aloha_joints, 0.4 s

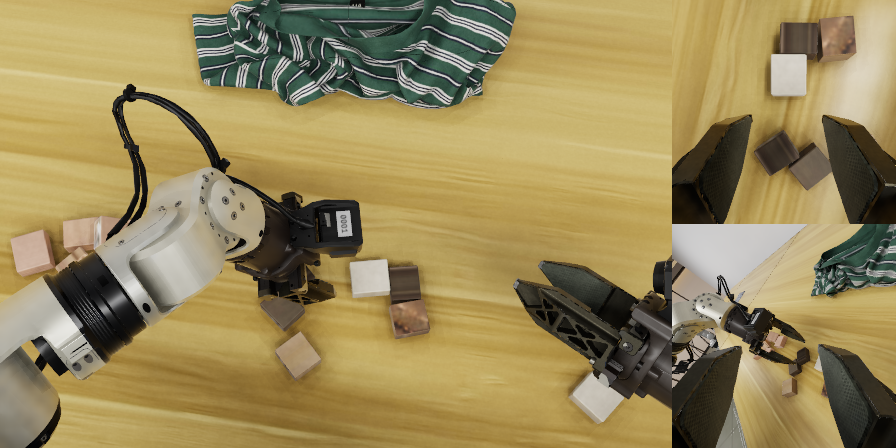R joints -1 -47 4 5 68 38 50, 276 -137 177, 49 85 -17, 55 -45 -70, 47. L joints -38 25 -49 16 -3 44 -49, 298 23 57, 11 -47 -88, -97 -24 1, 44. Camera 93 -19 774, 32 5 -95, 16 -99 0
[-0.666, 0.430, -0.847, 0.279, -0.050, 0.768, -0.857, 0.55, -0.022, -0.818, 0.063, 0.085, 1.181, 0.655, 0.868, 0.58]

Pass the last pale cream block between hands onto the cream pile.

[-0.662, 0.393, -0.844, 0.296, -0.046, 0.761, -0.833, 0.55, -0.022, -0.818, 0.063, 0.085, 1.181, 0.655, 0.868, 0.59]
